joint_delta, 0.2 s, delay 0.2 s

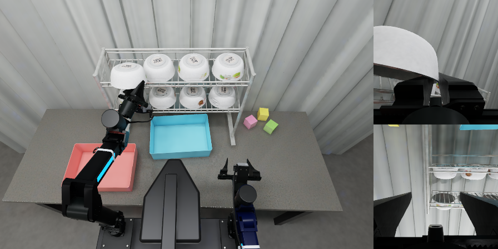R joints 1 5 2 0 5 -3, 248 -257 289, 99 -5 -10, 5 100 -1, 84. L joints -7 86 60 50 19 151, 456 134 548, 83 -43 36, -55 -76 34, 7. Camera -119 -47 1142, 55 1 -84, 1 -100 -1

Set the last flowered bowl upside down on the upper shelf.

R476483489498480510501 L571567531562555453493
